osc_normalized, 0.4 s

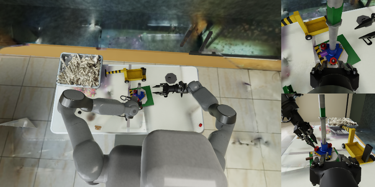R 519 -46 136, 3 90 -43, 100 -3 -1, 44. L 440 73 108, 48 -10 -87, -21 -98 -1, 37. Camera 70 47 1388, 32 0 -95, 5 -100 1

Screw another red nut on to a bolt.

[0.000, 0.000, 0.000, 0.000, 0.000, 0.000, -0.02, 0.002, -0.012, -0.033, 0.011, -0.004, -0.130, 0.17]
